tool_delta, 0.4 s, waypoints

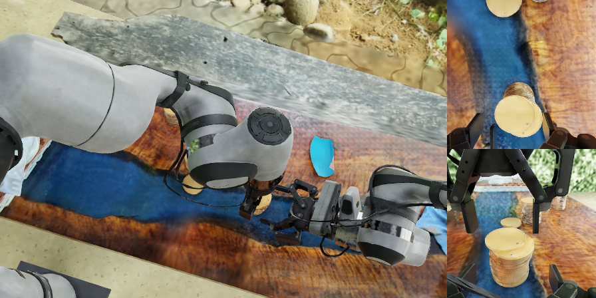R 106 941 289, -87 31 38, 41 2 91, 89. L 77 897 290, 1 100 0, 45 -1 89, 74. Camera 978, 0 91 42, 100 0 0

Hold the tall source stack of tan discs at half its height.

R503498528501500498501 L500501507501501500499
